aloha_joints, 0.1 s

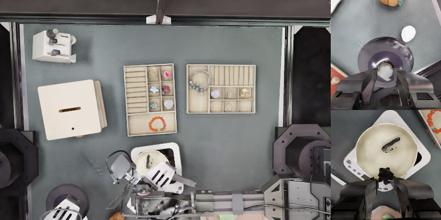R joints 3 35 -24 4 88 42, -46 5 108, -8 -14 -99, 79 -62 2, 23. L joints -27 -19 40 0 68 6, -108 255 147, 0 1 -100, -82 57 1, 25. Camera 211 39 868, -7 -7 -99, -1 -100 7
[-0.471, -0.326, 0.705, -0.002, 1.184, 0.098, 0.46, 0.051, 0.604, -0.427, 0.068, 1.536, 0.726, 0.41]

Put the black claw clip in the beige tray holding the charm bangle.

[-0.471, -0.326, 0.705, -0.002, 1.184, 0.098, 0.00, 0.038, 0.582, -0.387, 0.070, 1.517, 0.741, 0.00]
